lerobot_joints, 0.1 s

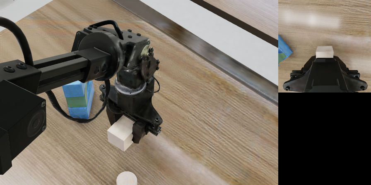R joints 14 11 21 1 58 6, 297 76 57, -2 1 -100, 11 -99 -1, 30. Camera 42 -189 596, 45 43 -78, 69 -72 0
{"j1.pos": 14.4, "j2.pos": 10.7, "j3.pos": 21.2, "j4.pos": 0.9, "j5.pos": 57.7, "j6.pos": 6.3, "grip.pos": 57}

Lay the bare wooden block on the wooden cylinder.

{"j1.pos": 12.4, "j2.pos": 5.5, "j3.pos": 25.9, "j4.pos": 1.0, "j5.pos": 57.5, "j6.pos": -5.3, "grip.pos": 33}
